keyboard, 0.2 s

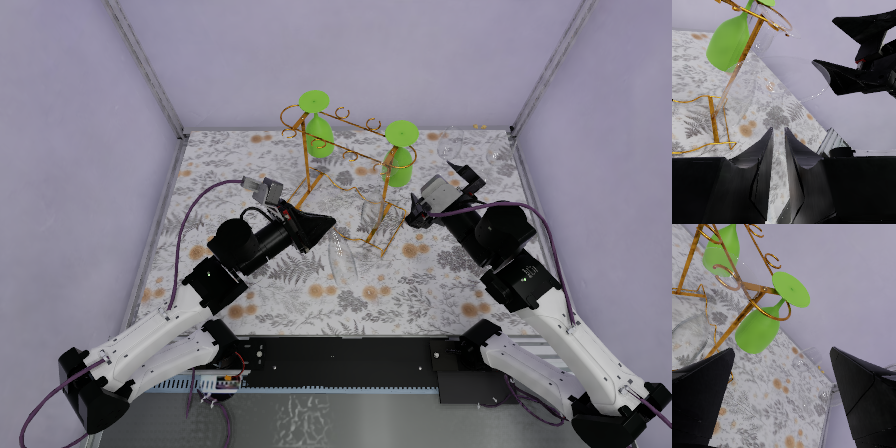R 184 582 436, -49 0 87, 68 -63 38, 90. L -22 629 378, 77 -5 63, 51 -56 -66, 9. Camera 940, -1 86 50, 100 1 0

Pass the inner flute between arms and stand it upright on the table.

R> a9 r20 s16 i3 q3 l1 L> d3 r5 s6 k4 e2 l1 x9
